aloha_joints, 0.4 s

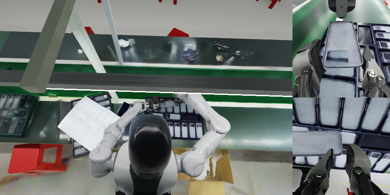R joints 10 -43 -8 -84 4 30 82, 465 -263 200, -1 1 -100, 14 -99 -1, 19. L joints 45 -88 -38 -49 77 -44 25, 451 -163 174, 13 -99 0, -99 -13 1, 59. Camera 54 9 1323, 37 0 -93, 3 -100 1
[0.778, -1.538, -0.659, -0.848, 1.338, -0.764, 0.436, 0.49, 0.166, -0.755, -0.147, -1.466, 0.075, 0.526, 1.427, 0.16]

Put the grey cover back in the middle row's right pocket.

[0.777, -1.538, -0.659, -0.848, 1.338, -0.764, 0.436, 0.15, 0.190, -0.762, -0.210, -1.453, 0.111, 0.506, 1.382, 0.15]
